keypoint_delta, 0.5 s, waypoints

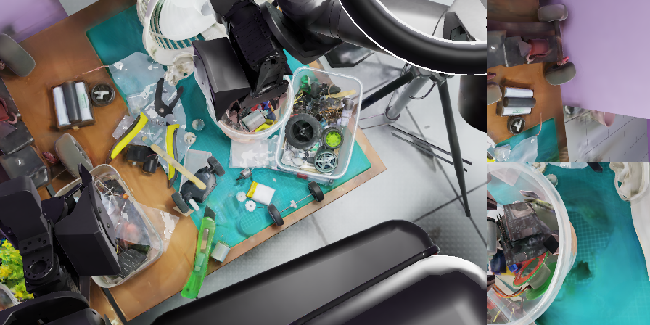R 15 1158 303, 1 98 -20, 92 7 38, 56. L -284 1066 177, -27 59 76, 94 0 33, 105. Camera 1246, 0 98 18, 100 0 0

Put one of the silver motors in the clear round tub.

R498498500495500498504501502
